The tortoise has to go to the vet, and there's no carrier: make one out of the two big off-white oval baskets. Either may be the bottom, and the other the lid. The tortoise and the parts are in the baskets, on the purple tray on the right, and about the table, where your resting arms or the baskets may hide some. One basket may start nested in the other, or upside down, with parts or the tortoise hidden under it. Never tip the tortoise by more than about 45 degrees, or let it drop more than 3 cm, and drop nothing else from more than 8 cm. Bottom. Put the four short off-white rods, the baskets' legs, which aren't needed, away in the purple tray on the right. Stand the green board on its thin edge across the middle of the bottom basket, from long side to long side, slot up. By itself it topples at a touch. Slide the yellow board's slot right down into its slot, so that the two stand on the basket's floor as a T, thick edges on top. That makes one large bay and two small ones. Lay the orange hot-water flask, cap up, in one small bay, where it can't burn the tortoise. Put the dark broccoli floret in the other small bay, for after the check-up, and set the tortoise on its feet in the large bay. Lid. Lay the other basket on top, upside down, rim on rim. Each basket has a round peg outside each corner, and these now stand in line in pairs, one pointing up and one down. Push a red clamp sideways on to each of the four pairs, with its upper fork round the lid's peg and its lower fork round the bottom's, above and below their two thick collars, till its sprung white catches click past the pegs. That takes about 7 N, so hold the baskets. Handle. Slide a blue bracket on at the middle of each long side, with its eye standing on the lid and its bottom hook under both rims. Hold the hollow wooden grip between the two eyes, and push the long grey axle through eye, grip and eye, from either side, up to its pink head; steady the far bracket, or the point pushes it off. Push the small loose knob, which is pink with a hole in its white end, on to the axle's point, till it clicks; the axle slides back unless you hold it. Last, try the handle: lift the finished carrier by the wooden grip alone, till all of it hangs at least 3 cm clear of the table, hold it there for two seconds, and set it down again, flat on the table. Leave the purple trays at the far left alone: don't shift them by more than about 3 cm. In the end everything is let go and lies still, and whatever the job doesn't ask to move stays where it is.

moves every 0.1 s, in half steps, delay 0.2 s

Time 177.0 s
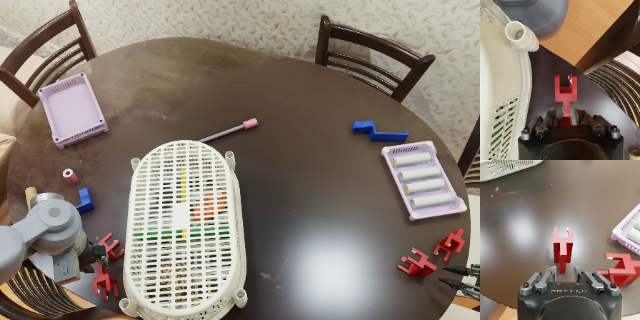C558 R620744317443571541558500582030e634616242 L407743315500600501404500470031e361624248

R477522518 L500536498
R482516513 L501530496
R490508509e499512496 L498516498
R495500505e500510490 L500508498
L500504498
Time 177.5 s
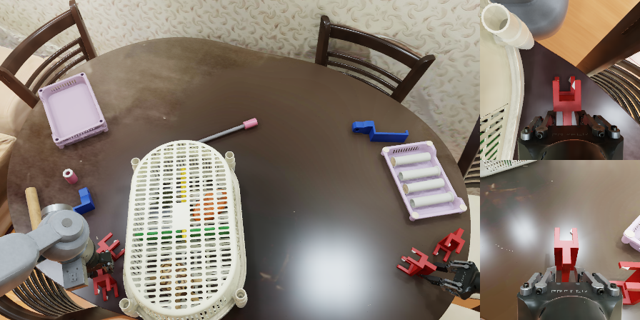C558 R614749320442571540557500582030e634620246 L407750314500600500405500470031e363628250

L502504498
L502504498
L500504498
L501504496
L501504496
L501504496
L501504496
L501504496
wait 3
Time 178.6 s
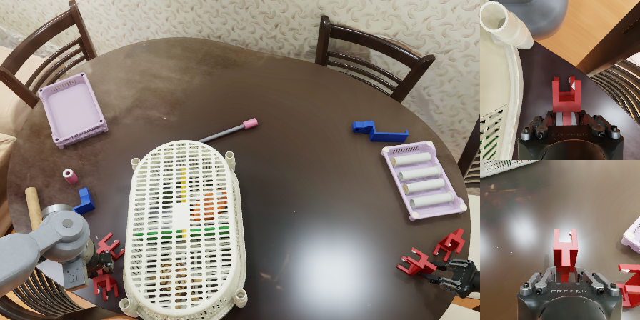C558 R614749321442570541557500582030e634621245 L407751314500600500405500470031e363628250

hold
R500502498500500500470 L502500500500500500470
R500502500500500500470 L502500500500500500470
R500500500500500500481 L500500500500500500481
R500500500500500500489 L500500500500500500489
R500500500500500500489 L502500500500500500489
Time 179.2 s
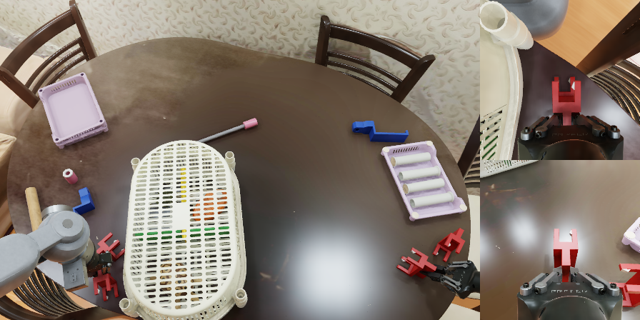C558 R614749320442570541557500582012e634621244 L407751314500600500405500470012e363628250

R500500500500500500489 L502500500500500500489
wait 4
R500486500 L500486500
R500472500 L500470500
R500452502 L500434502500498498490
R496440501 L499406504501494496490
R478450498499488494490 L501380504501478484490
R459466493498478489490 L504368499498462473490
